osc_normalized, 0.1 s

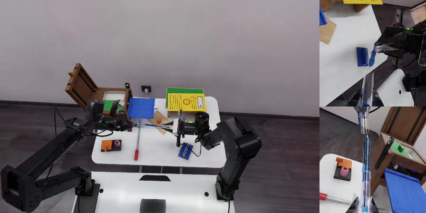R 256 -34 202, 11 99 -10, 91 -6 41, 9. L 227 95 266, 25 -83 -50, -36 -56 75, 10. Camera -185 -49 1007, 57 4 -82, 3 -100 -2

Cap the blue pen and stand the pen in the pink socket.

[0.000, 0.017, 0.008, 0.005, -0.009, 0.014, 1.00, 0.000, 0.000, 0.000, 0.000, 0.000, 0.000, 1.00]
